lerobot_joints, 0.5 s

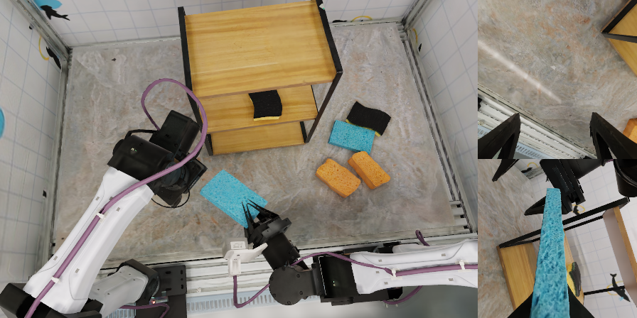R joints 92 78 41 18 62 -49, 138 40 237, 87 47 -15, 31 -28 91, 7. L joints -33 80 74 -77 2 -77, 211 166 188, 9 -10 -99, 70 -70 14, 61. Camera 28 58 873, 32 -2 -95, -9 -100 -1
{"right_j1.pos": 92.4, "right_j2.pos": 78.5, "right_j3.pos": 40.8, "right_j4.pos": 17.7, "right_j5.pos": 61.9, "right_j6.pos": -49.0, "right_grip.pos": 8, "left_j1.pos": -32.9, "left_j2.pos": 80.0, "left_j3.pos": 74.4, "left_j4.pos": -77.1, "left_j5.pos": 2.1, "left_j6.pos": -76.6, "left_grip.pos": 64}

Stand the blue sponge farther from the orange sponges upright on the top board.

{"right_j1.pos": 92.6, "right_j2.pos": 71.2, "right_j3.pos": 56.1, "right_j4.pos": -11.6, "right_j5.pos": 69.5, "right_j6.pos": -28.3, "right_grip.pos": 3, "left_j1.pos": -33.0, "left_j2.pos": 71.6, "left_j3.pos": 61.1, "left_j4.pos": -60.7, "left_j5.pos": -12.9, "left_j6.pos": -67.1, "left_grip.pos": 63}
